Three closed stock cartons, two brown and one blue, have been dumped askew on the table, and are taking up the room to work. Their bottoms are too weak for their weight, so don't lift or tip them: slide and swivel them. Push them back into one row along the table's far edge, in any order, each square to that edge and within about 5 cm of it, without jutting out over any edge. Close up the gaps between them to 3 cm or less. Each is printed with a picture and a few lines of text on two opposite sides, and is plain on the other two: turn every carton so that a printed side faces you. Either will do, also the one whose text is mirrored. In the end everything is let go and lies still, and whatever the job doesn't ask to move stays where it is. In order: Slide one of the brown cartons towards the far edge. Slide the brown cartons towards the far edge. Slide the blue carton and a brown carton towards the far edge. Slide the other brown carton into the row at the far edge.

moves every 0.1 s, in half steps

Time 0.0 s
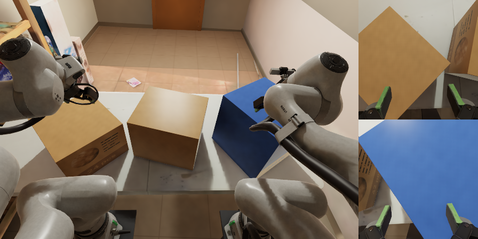C547 R595639395500589545600500500091e580592247 L412634395499587550600500502090e432592246

R478500495498490500500 L509512490494494504500
R455502488496480498500 L519526483489488509500
R425502480494468498500 L528542471483478515500
R413502475492462498500 L532552466481474517500
R401512475492456500500 L534562458477472519500
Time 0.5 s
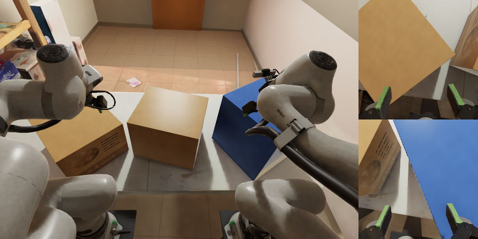C547 R579640390491592539597499526091e588593246 L418644389483592536598511517090e438592247

R395518476490452497500 L536568458475468519500
R401536481490452497500 L532576458475466521500
R409548487490454497500 L528580461475468523500
R426566498490452499500 L518590461477470523500
R438574503490452501500 L510596460481470523500
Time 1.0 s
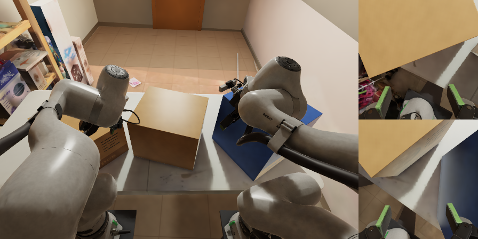C547 R555653386479595523575501567091e601587256 L425666377458591506584537540090e448587255

R453588511490452503500 L502602472489470521500
R459596518492452504500 L495604484495472522500
R467606526496454506500 L490596499503478514500
R468610530500458508500 L490588507509484511500
R474602531503468510500 L489568513516488507500
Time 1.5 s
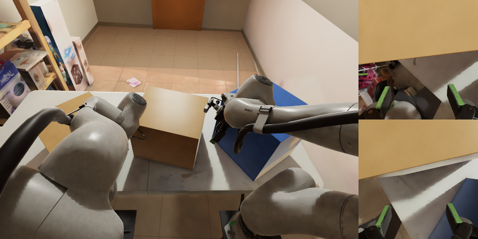C547 R546680391469595507540506591091e604573282 L423690375446584496568547557090e456579271

R474590531507474512500 L489560513516490507500
R477570527509482513500 L491542514512494503500
R479562523509488513500 L493532510510496501500
R481542517510492509500 L498514506
R487530513508494506500 L498504500
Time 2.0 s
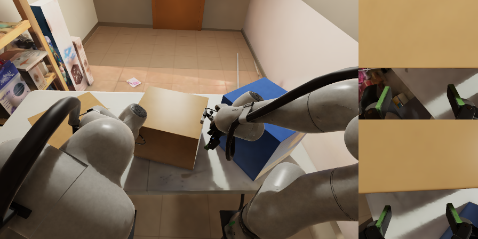C547 R541696396460591509527502596091e603568304 L421699377444583501564542564090e459577278

R494512508504498504500
R498506504
hold
hold
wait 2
L483502509498502502500
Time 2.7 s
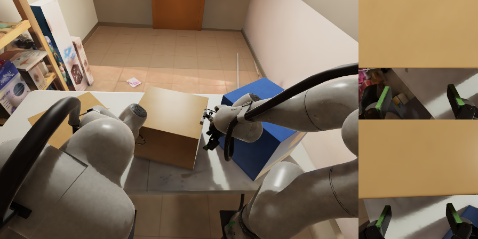C547 R540697397459590510527501596091e603568306 L421699377444583501564543564090e459577278

L469506520498502504500
R498500502 L467508526
R496500502 L479506523
R500500500 L500500500
R500500500 L500500500
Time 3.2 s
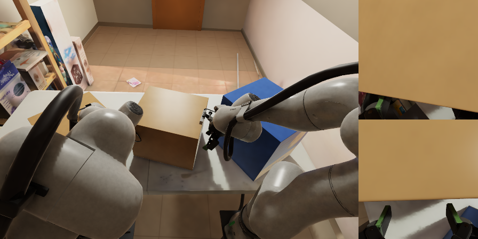C547 R540697397459590510526501596091e602568307 L416698380443582501564544563090e461576283

L509500488
L502502494
L498502500
hold
hold
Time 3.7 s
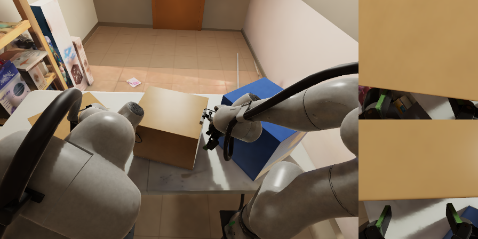C547 R540697397459590510527501596091e602568307 L417698379443582501564544563090e461576281

hold
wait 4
L489496489
R498500500 L477490481
R496500500 L473490488
R494500502 L480494505
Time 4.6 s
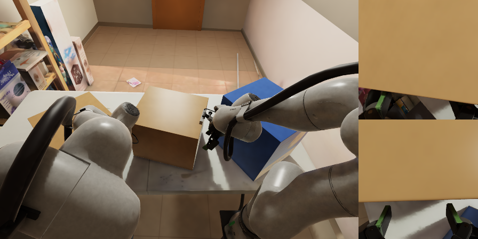C547 R540697397459590510526501596091e602568307 L413697378443582501564544563090e461577278

R492502502 L485492513
R492502504 L485486511
R490504505 L485484509
R488504507 L479482513
R484502507 L471482518
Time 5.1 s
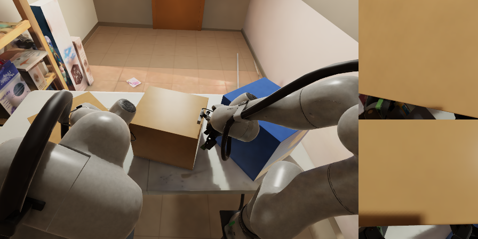C547 R537697397458590510526501596091e601567308 L410696379444583500564544563090e461577281

R482502507 L467482520
R482496507 L463484522
R482490505 L461486524502502502500
R480488503 L457486526
R476488501500502500500 L456486528502504502500
